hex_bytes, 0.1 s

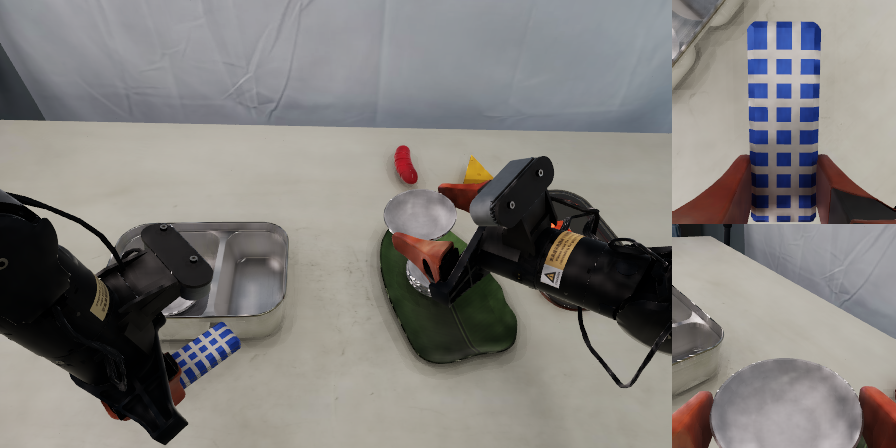R 105 336 350, -68 27 68, 66 -16 73, 78. L -150 386 188, 15 98 13, 69 -1 -72, 33. Camera 485, 1 70 71, 100 -2 0

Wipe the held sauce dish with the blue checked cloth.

74C8907B27F57BA8645927A881587C800800800CCA
